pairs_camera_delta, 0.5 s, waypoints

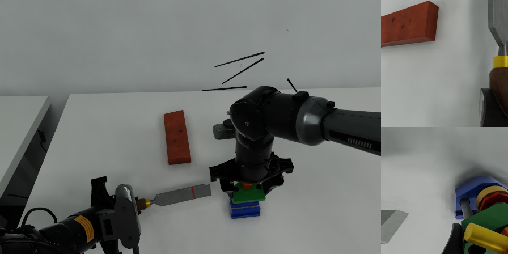R 110 122 562, 6 67 74, 99 -10 2, 60. L -114 156 565, 44 -4 90, 22 97 -6, 21. Camera 580, -5 -67 -74

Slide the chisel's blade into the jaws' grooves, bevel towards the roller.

R: grip=-41 | L: position x=+19 y=+14 z=+6 rotation rx=+6.2 ry=-1.5 rz=+7.6 grip=-21
